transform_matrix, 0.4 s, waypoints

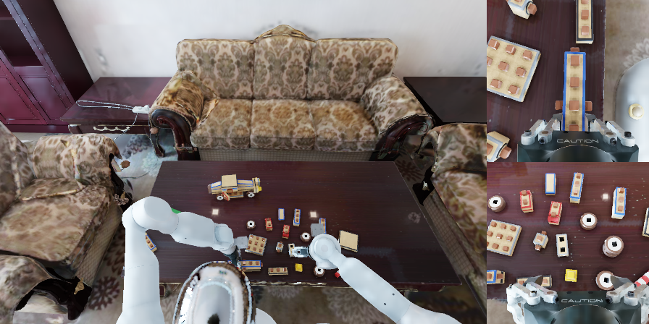R 403 -294 208, 37 0 -93, -1 -100 0, 101. L 413 1 43, 1 -24 -97, -100 -6 0, 31. Camera -81 -59 1262, 70 4 -71, 3 -100 -3
right matrix: 0.931 -0.014 0.365 0.403 -0.013 -1.000 -0.004 -0.294 0.365 -0.001 -0.931 0.208; gripper: 0.101
left matrix: 0.055 -0.998 0.009 0.413 -0.969 -0.056 -0.240 0.001 0.240 0.005 -0.971 0.043; gripper: 0.031

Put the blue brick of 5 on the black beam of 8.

right matrix: 0.931 -0.012 0.365 0.402 -0.012 -1.000 -0.002 -0.293 0.365 -0.002 -0.931 0.208
left matrix: 0.046 -0.999 0.012 0.413 -0.968 -0.048 -0.247 0.001 0.248 0.000 -0.969 0.039; gripper: 0.000
